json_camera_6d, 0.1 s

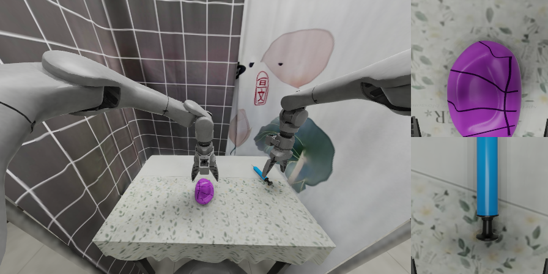R 383 203 664, 2 89 46, 96 -15 25, 119. L -2 224 630, 1 83 55, -100 0 1, 119. Base. Camera 614, -1 -88 -48
{"right": {"position": [0.383, 0.203, 0.664], "rotation": [-0.291, -0.434, 0.852, 0.956, -0.150, 0.250], "gripper": 0.119}, "left": {"position": [-0.002, 0.224, 0.630], "rotation": [-0.010, 0.554, -0.833, -1.000, 0.000, 0.013], "gripper": 0.119}, "base": [0.000, 0.000, 0.000]}

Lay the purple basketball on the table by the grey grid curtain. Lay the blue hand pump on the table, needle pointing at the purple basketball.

{"right": {"position": [0.383, 0.203, 0.664], "rotation": [-0.292, -0.435, 0.852, 0.956, -0.151, 0.251], "gripper": 0.119}, "left": {"position": [-0.002, 0.224, 0.630], "rotation": [-0.010, 0.554, -0.832, -1.000, -0.001, 0.011], "gripper": 0.119}, "base": [0.010, 0.001, 0.000]}
